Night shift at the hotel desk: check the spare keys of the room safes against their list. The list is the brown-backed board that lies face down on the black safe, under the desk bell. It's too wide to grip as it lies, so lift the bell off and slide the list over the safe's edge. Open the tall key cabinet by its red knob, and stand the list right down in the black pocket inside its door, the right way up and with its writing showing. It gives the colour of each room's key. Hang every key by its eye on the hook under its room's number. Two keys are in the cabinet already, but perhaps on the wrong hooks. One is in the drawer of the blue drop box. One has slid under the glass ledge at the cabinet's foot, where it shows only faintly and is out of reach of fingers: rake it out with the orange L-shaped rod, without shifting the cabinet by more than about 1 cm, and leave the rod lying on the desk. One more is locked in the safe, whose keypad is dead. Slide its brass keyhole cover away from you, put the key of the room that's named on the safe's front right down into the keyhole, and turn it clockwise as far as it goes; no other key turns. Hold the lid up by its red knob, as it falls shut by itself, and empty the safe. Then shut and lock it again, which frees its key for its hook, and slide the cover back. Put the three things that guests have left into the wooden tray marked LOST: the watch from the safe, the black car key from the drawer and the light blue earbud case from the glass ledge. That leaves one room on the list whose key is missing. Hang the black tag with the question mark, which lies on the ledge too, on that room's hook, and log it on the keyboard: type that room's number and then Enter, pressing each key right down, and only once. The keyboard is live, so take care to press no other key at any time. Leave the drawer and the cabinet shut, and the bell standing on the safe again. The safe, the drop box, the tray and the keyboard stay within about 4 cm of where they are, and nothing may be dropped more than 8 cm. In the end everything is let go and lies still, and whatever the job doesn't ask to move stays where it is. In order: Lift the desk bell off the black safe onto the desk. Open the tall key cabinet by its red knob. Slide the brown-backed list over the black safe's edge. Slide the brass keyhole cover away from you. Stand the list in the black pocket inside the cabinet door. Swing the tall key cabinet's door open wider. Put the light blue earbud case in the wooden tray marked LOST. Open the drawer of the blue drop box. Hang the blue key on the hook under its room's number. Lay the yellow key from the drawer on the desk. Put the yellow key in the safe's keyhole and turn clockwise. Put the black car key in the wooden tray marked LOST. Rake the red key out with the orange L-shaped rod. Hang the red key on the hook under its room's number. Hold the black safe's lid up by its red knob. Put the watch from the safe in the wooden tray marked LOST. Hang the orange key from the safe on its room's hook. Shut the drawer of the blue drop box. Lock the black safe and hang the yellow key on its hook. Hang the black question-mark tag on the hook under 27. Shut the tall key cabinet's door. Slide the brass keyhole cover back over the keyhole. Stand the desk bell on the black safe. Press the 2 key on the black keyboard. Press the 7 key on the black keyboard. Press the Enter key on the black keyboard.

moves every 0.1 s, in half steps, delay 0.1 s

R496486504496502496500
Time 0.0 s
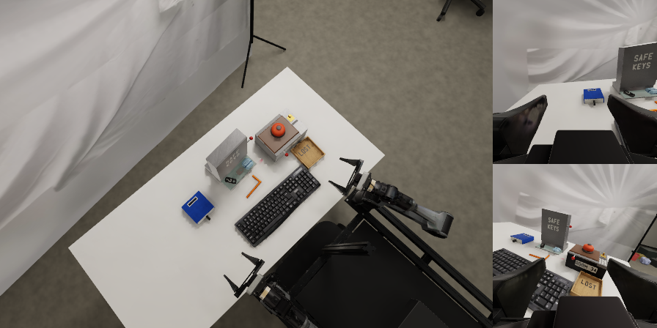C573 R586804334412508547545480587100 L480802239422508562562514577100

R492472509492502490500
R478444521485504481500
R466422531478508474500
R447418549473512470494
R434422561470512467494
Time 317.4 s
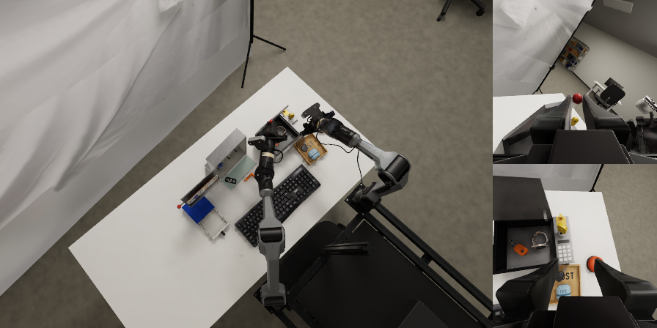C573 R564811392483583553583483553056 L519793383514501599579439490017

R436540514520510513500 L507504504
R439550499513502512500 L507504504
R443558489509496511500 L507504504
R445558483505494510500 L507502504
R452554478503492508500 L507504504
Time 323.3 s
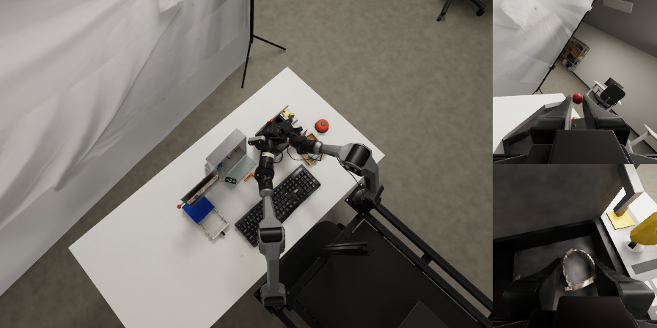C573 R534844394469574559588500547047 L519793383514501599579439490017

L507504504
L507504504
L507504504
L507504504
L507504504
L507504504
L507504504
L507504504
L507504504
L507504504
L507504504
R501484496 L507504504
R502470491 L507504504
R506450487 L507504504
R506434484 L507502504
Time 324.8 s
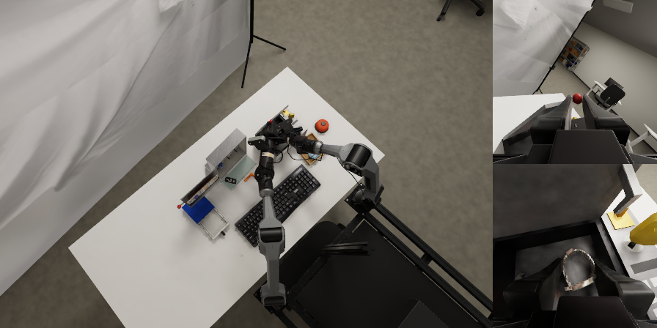C573 R534843393468574559588500547047 L519793383514501599579439490017

R510426483 L507504504
R512428481 L507504504
R527438470499504499500 L507504504
R542446460496506499500 L507504504
R558468448493508496500 L507504504
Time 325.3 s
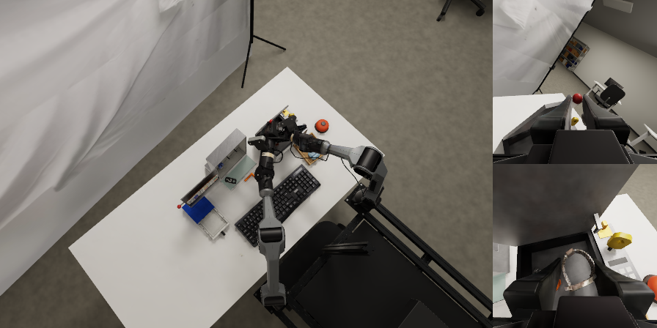C573 R537828389468574559589501546047 L519793383514501599579439490017

R571488440490510493500 L507504504
R574500440490512493500 L507504504
R578496450488516495500 L507504504
R584488461488518495500 L507504504
R582484466487518496500 L507504504
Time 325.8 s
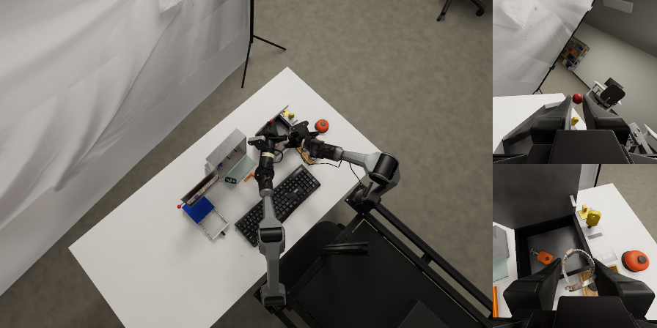C573 R550825380475578557592500539047 L519793383514501599579439490017

R584502487488522495500 L507504504
R588520504488524495500 L507504504
R577526510488522495500 L507504504
R566544508490518496500 L507504504
R553556507491514498500 L507504504
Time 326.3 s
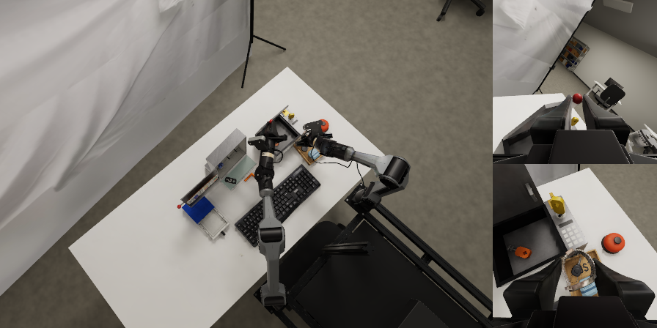C573 R566826380485583554597500525047 L519793383514501599579439490017

R544562505493512499500 L507504504
R529550504497508500500 L507504504
R517546505 L507504504
R509542505499502499500 L507502504
R506538505 L507504504
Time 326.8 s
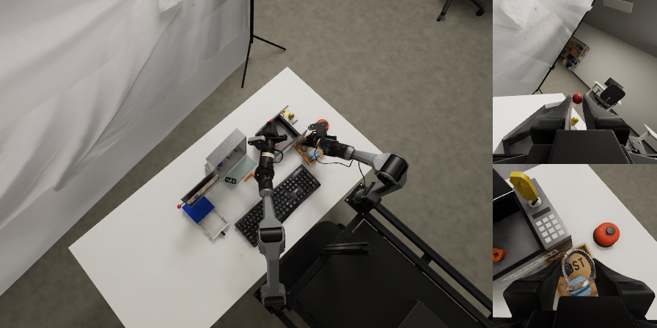C573 R572836382490584553598501518047 L519793383514501599579439490017

R506534503 L507504504
R507528501499502499500 L507504504
R506524500 L507504504
R503524500 L507504504
R501524499 L507502504
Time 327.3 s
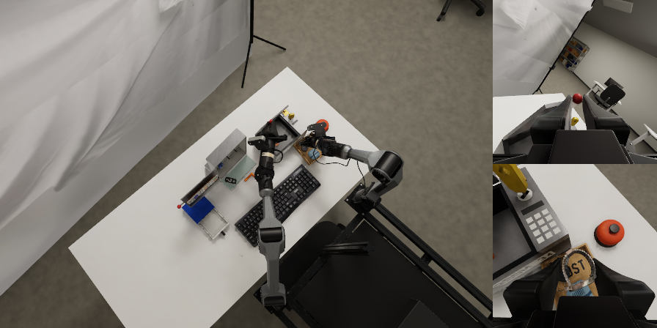C573 R572841383490585553599501517047 L519793383514501599579439490017

R501524499 L507504504
R504520498 L507504504
R506514497 L507504504
R507510495 L507504504
R507508495 L507504504
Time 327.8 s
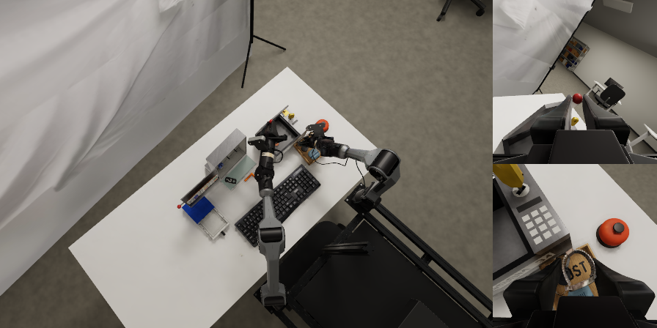C573 R572843384490584553599501517047 L519793383514501599579439490017

R507508495 L507504504
R507506495 L507504504
R503504497 L507504504
L507504504
L507504504
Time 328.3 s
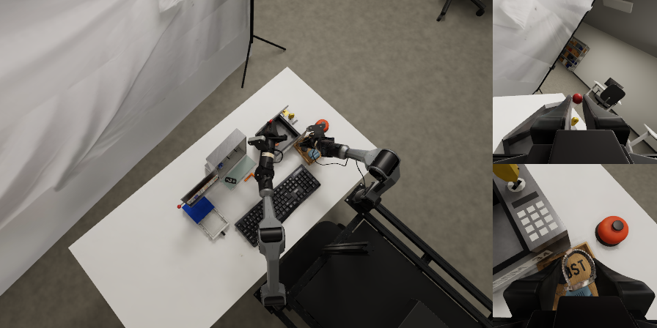C573 R572844383491585552599500517047 L519793383514501599579439490017

L507504504
L507504504
L507504504
L507504504
L507504504
R500512500 L507504504
R500524500 L507504504
R500522500 L507504504
R500522500501500499500 L507504504
R500520500 L507504504
